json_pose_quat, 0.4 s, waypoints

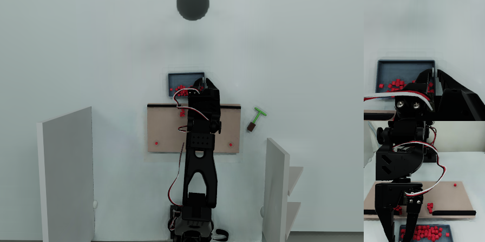R 328 -17 -1, 51 -3 -86, 3 -100 5, 1. Camera 350 -1 695, -16 3 -99, -1 -100 -3
{"arm": {"position": [0.328, -0.017, -0.001], "rotation": [0.020, 0.964, 0.020, 0.266], "gripper": 0.001}}

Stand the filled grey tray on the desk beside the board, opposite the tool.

{"arm": {"position": [0.340, 0.053, 0.001], "rotation": [-0.004, 0.958, 0.109, 0.267], "gripper": 0.000}}
